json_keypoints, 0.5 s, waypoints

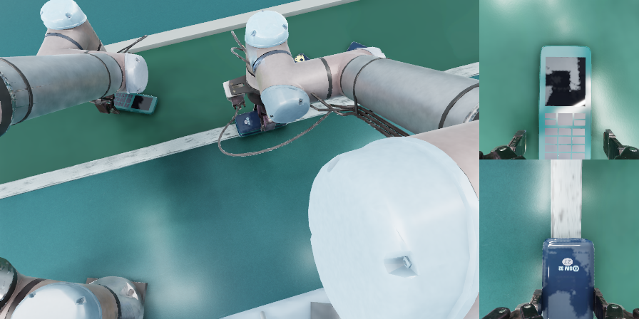R 502 0 34, -1 -1 -100, 94 35 -1, 58. L 552 413 3, 0 0 -100, -99 11 0, 86. Camera 77 -2 765, 38 6 -92, 9 -100 -3
{"right": {"points": [502.3, 0.8, 153.5, 465.0, -13.5, 33.8, 538.1, 13.6, 33.2]}, "left": {"points": [552.2, 412.8, 123.2, 498.9, 418.7, 3.4, 604.7, 406.8, 3.1]}}

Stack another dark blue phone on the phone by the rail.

{"right": {"points": [501.0, 0.7, 155.9, 455.1, -17.1, 36.0, 547.2, 17.0, 35.9]}, "left": {"points": [551.9, 412.7, 123.1, 518.9, 416.4, 3.2, 584.1, 409.0, 3.0]}}
